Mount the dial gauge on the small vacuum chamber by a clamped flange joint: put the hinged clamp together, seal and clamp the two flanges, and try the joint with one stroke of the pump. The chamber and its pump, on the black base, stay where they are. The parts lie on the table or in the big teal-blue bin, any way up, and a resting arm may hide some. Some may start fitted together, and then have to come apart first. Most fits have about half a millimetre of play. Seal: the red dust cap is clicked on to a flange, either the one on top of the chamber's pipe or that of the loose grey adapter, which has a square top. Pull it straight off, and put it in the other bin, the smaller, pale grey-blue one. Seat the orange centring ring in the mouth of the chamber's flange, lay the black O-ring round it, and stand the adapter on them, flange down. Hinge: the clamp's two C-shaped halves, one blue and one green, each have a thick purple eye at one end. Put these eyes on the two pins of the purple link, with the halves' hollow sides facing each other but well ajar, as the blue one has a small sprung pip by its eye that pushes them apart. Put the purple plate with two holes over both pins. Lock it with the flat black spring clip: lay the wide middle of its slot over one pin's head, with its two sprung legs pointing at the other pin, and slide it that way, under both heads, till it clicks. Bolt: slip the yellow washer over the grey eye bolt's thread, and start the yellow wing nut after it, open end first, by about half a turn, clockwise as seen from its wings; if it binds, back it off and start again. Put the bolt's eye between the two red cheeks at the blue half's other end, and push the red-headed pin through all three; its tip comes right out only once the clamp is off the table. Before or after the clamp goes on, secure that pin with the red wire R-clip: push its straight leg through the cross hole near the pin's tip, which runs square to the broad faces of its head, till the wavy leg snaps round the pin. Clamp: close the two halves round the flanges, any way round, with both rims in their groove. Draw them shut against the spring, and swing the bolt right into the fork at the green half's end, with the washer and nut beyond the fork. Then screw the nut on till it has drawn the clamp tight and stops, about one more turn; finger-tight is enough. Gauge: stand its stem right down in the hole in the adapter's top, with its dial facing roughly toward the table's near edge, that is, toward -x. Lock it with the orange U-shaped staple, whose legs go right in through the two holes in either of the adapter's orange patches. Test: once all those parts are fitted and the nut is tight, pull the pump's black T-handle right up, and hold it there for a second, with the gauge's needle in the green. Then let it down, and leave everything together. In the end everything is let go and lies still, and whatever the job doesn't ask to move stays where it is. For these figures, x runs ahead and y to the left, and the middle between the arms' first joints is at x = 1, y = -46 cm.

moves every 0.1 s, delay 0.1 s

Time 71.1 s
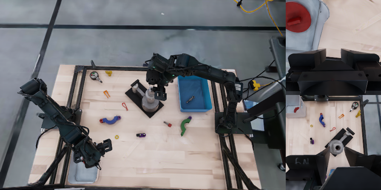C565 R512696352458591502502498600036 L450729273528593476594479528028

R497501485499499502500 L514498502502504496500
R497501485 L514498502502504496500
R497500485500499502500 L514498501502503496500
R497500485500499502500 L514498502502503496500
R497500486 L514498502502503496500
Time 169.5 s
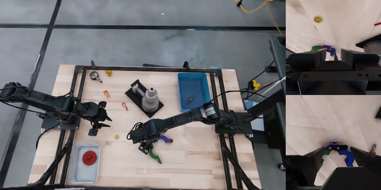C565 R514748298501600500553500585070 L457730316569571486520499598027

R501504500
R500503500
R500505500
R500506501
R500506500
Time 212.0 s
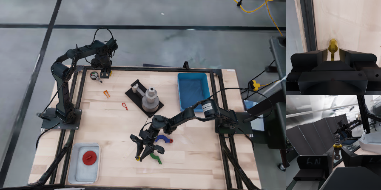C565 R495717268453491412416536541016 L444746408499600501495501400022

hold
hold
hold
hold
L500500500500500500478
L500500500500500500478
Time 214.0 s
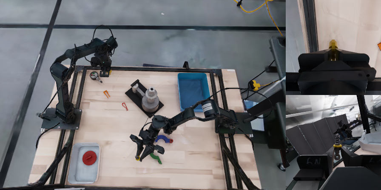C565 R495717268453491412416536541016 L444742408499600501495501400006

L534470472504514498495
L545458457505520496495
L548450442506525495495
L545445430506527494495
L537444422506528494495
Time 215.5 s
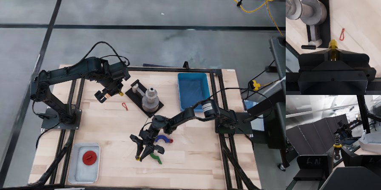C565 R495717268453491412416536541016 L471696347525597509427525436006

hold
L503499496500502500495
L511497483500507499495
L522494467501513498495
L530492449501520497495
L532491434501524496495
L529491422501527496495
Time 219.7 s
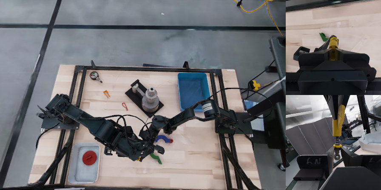C565 R495717267453491412416536541016 L490701273533593483407535508006

L500503502
L501502502
L503501501
L502501499
L501500497
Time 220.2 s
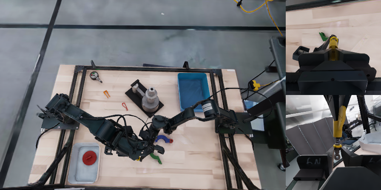C565 R495717267453491412416536541016 L491702273533593482407535508006

L500501498
L499502499
L499502501
L500501502
L501501501
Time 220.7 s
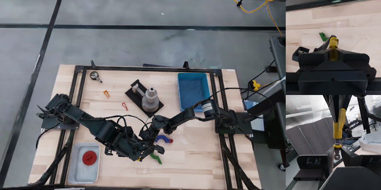C565 R495717268453491412416536541016 L491702273534593483407535508006

L502501501
L501501500
L500500499
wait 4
L501501500
L501505500
L501505499
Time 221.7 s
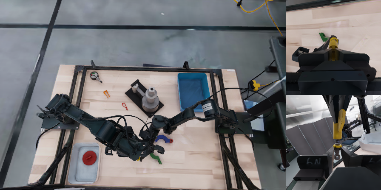C565 R495717268453491412416536541016 L491703273534593482407535508006

L500505499
L500503500508517496495
L500502500515535492495
L499501500519544490495
L500501500518543491495
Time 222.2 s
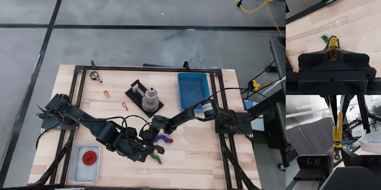C565 R495717267453491412416537541016 L491704272535592483421539548006

L500501500518543491495
L500501500519544491495
L500501500518544490495
L500500500518543490495
L500500500518543491495
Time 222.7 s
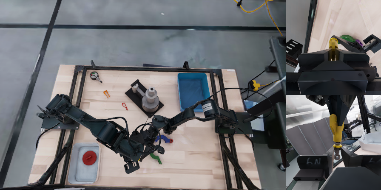C565 R495717267453491412416536541016 L491704272535592482477527594006

L500500500518543491495
L500502502511526495495
L500503502503509500495
L500503502
L500503501507518497495
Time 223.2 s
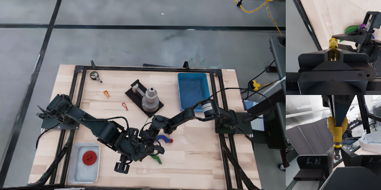C565 R495717268453491412416536541016 L491704273533592481524511596006

L500501500514536492495
L500502500518544491495
L500501500518543491495
L500501501517543490495
L500500500517544490495
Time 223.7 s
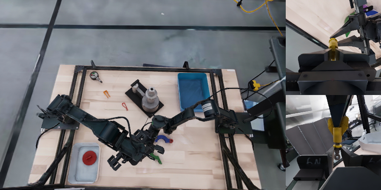C565 R495717268453491412416537541016 L492705273533593481581483557006

L499501500518544490495
L500501500518544490495
L500501500517544491495
L500501500517543491495
L502501500511525494495
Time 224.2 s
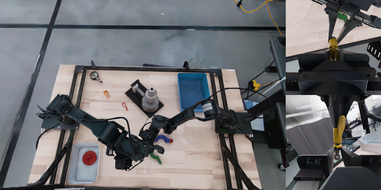C565 R495717268453491412416536541016 L492705273532593481593465485006

L503501500505508498495
L503501500
L501501500508517497495
L500501500515535493495
L500501500518544491495
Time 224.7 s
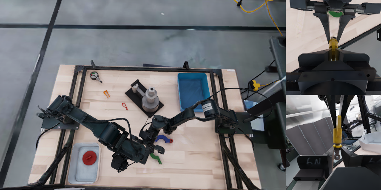C565 R495717267454491412416536540016 L492705273531593482577464447006

L500502501518544491495
L500501500517544491495
L500501500517544491495
L500500500517544491495
L500500501518544491495
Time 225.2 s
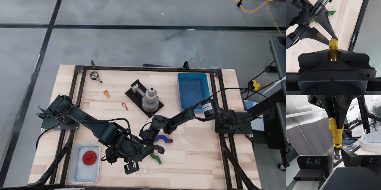C565 R495717268453491412416536541016 L492705273531593482517476404006

L500501501518544491495
L500500501517543491495
L500501501510525495495
L500500501504508499495
hold
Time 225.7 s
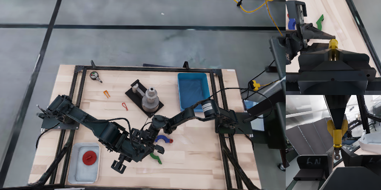C565 R495717268453491412416536541016 L492705272531594483454499411006

hold
hold
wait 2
L500500500500500500517
L500501500500500500517
L500500500500500500514
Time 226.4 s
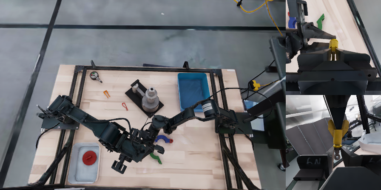C565 R495717268453491412416536541016 L492705273531594484456499410014

hold
hold
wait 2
L498495501
L496489502
L495486503
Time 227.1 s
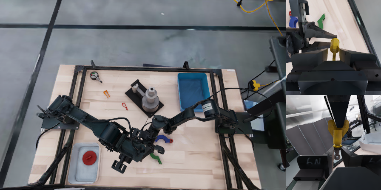C565 R495717267453491412416536541016 L492704273530594484456499410022

L495486503
L495486503
L496490502
L498495501
hold
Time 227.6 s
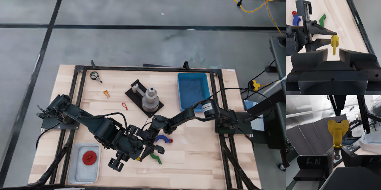C565 R495717267453491412416536541016 L490698274531594484456499410022

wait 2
R506501500504500501490
R511502500508501501490
R514502500510502501490
R515502500510502501490
R509501500506501501490
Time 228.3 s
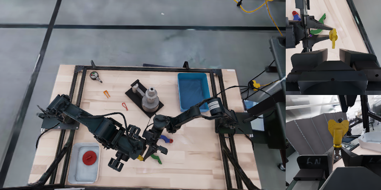C565 R500717267452501412416530546016 L490698274531594484456499410022

R509501500506501501490
R512501500508502501490
R515502500510502501490
R515502500510502501490
R508501501506501500490
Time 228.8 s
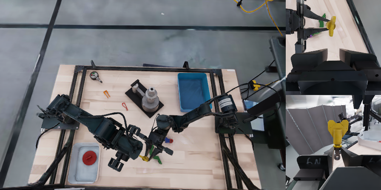C565 R506718268450512414417522551016 L490698274531594484456499410022

R509501500505501500490
R512501501507501501490
R515502501510502501490
R514502501510502501490
R514501500510502501490
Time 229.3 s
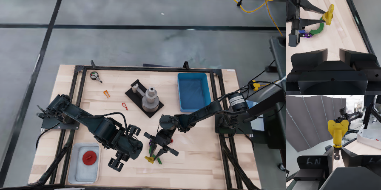C565 R512719268449522417418514555016 L490698274531594484456499410022

R514501500510502501490
R515502500510502501490
R514502502509502501490
R515503501509501501490
R515503501510500501490
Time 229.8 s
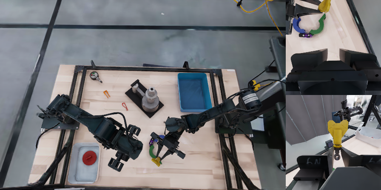C565 R520719269446536424419502559016 L490698274531594484456499410022

R515503501510499501490
R514503501510500501490
R514504501510499500490
R514504502510498500490
R514505502510497500490
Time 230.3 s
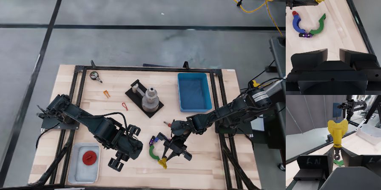C565 R527721269448548430417492556016 L490698274531594484456499410022

R513504502509498500490
R513505502509497500490
R514506501510497500490
R514506502511496500490
R512504502509497500490
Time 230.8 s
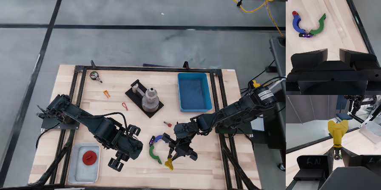C565 R534724270452560436414483549016 L490698274531594484456499410022

R511506502509496500490
R511508502511495500490
R511510503512494499490
R507506502507496499490
R505507501507496499490
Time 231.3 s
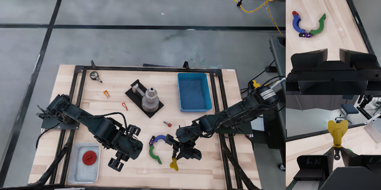C565 R539728271458571443410477537016 L490698274531594484456499410022

R506510502509494499490
R507511503511493499490
R507513503511493499490
R506514503511492499490
R506513503510493499490
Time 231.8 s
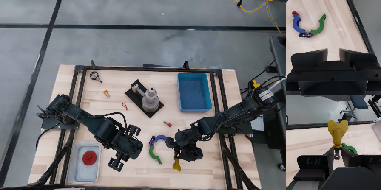C565 R543733273466580451406474523016 L490698274531594484456499410022

R504513504510492499490
R503514504510491498490
R502513504510491498490
R502513504510491498490
R503514505510491498490
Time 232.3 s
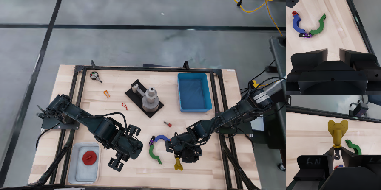C565 R544739275474588460404474505016 L490698274531594484456499410022

R503513505509491498490
R504513506509491497490
R504512506509490497490
R504512506508490497490
R503511507507491497490
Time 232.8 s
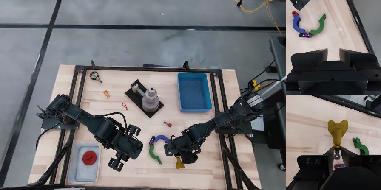C565 R547746278486595472403481484016 L490698274531594484456499410022

R503510508507491497490
R503509507507491497490
R502506506505494498490
R501505505504495498490
R501506506504494498490
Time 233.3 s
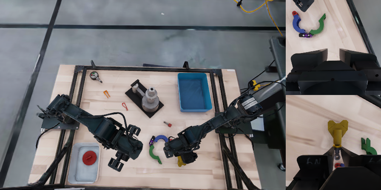C565 R548749281494598479405487470016 L490698274531594484456499410022

R500505506504494498490
R500505506504495498490
R500504505503496499490
R500504505503495499490
R500503504502497499490
